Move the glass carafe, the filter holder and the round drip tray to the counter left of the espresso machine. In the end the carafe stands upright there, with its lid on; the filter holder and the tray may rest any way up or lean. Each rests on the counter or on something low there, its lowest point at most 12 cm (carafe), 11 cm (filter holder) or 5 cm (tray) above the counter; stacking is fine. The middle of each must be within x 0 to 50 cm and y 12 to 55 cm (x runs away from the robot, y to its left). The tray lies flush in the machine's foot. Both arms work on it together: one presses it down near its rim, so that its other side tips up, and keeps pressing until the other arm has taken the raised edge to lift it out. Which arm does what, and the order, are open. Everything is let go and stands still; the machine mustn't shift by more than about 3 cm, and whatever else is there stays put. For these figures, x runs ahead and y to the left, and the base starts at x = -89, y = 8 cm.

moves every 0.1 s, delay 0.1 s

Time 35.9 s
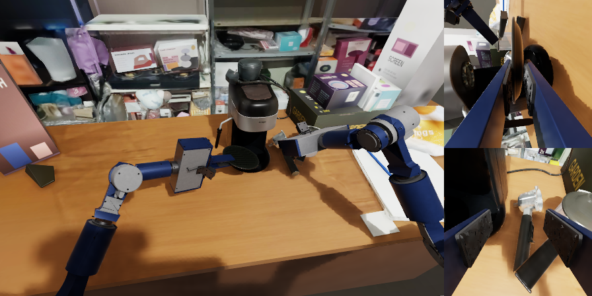C541 R554613388484563576596492527059e613609299 L504619370583530546474595485012e426627271 E498542

R509492497499508501500 L493493492
R509491497499507501500 L492492492
R509491497500507501500 L492492492501500499490
R508492497500507501500 L493493492
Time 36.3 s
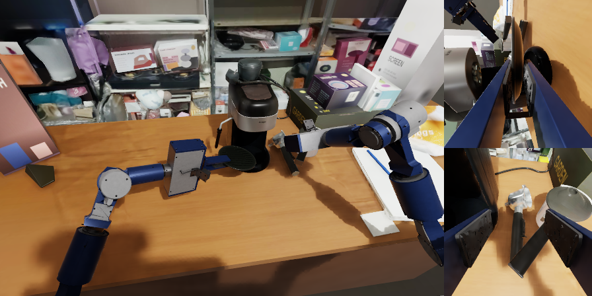C541 R559610387492564576599494516059e611608300 L501616366584528547476596487012e424629269 E498542

R507492497499507501500 L493492493500500499490
R508492498499507501500 L492491493501500498490
R508492498499507501500 L492491493
R509492497499507500500 L492492493
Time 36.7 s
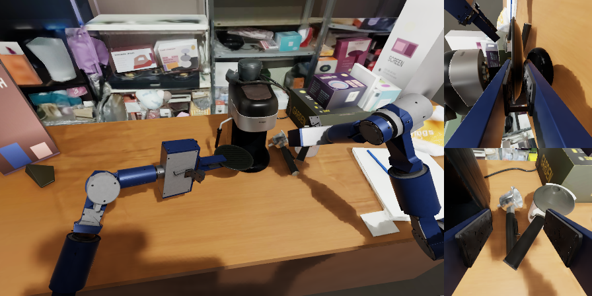C541 R562607386499565576600495505059e608606303 L498612363584526547477597488012e423630267 E498542

R508492497500507500500 L493491493501500499490
R504495499500504501500 L496495496
hold
hold
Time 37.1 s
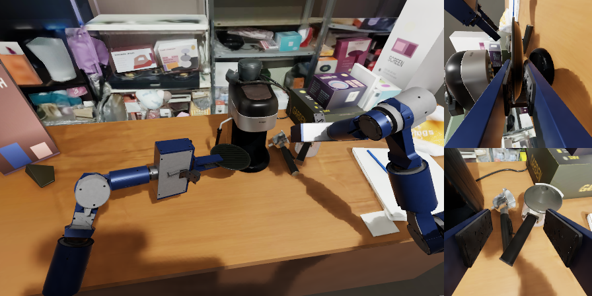C541 R564605385504565576600496499059e606605304 L496610361585524547478597489012e422631266 E498542

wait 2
L493501503499499500490e498500500
L473506510498495500490e495501498
L448513516496490501490e491504494
L426517519495486502490e487505492
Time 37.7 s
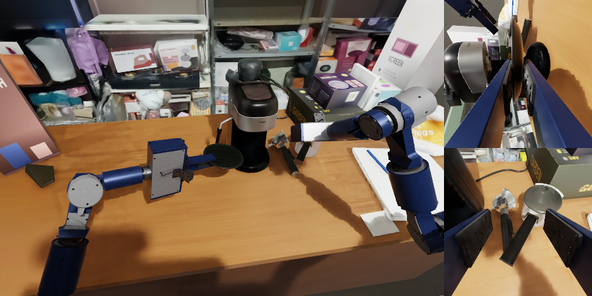C541 R564605385503565576600496499059e606605304 L488612364582526551479597485012e420631265 E498542

L406520518495483503490e484505489
L394521511494481504490e483506487
L389520502494479504490e483505486
L389517493495479505490e483505485
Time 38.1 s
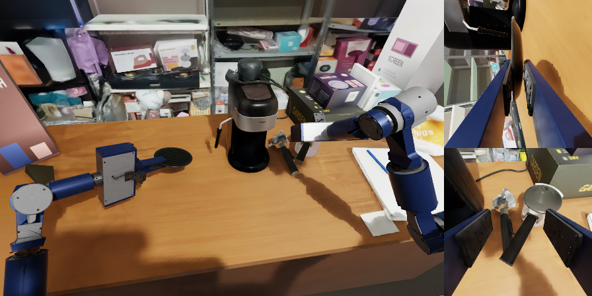C541 R564605385503565576600496499059e606605304 L446620369564534568480594472012e414633260 E498542

L397513484495480505490e484504486
L407509478496481505490e486503487
L423506477497484505490e489502489
L443503479498489504490e491501493
